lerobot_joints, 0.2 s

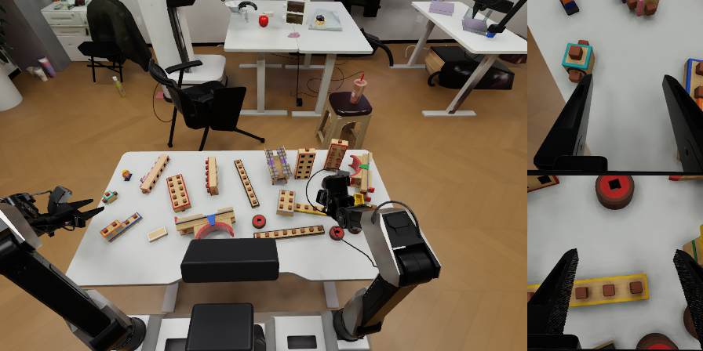R joints 9 99 -43 -10 -19 18, 381 -332 99, 73 -23 -65, -30 -95 -1, 74. L joints 46 120 -72 22 -55 67, 370 504 92, 74 -45 -50, -53 -85 -1, 54. Camera -86 -54 804, 62 -4 -78, -4 -100 1
{"right_j1.pos": 8.5, "right_j2.pos": 98.9, "right_j3.pos": -43.1, "right_j4.pos": -10.1, "right_j5.pos": -19.4, "right_j6.pos": 17.9, "right_grip.pos": 79, "left_j1.pos": 46.0, "left_j2.pos": 120.1, "left_j3.pos": -72.4, "left_j4.pos": 21.7, "left_j5.pos": -55.3, "left_j6.pos": 66.5, "left_grip.pos": 57}

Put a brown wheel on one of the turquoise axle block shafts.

{"right_j1.pos": 8.7, "right_j2.pos": 106.8, "right_j3.pos": -51.0, "right_j4.pos": -6.9, "right_j5.pos": -21.9, "right_j6.pos": 22.1, "right_grip.pos": 77, "left_j1.pos": 47.0, "left_j2.pos": 129.9, "left_j3.pos": -88.1, "left_j4.pos": 34.6, "left_j5.pos": -56.7, "left_j6.pos": 74.2, "left_grip.pos": 56}
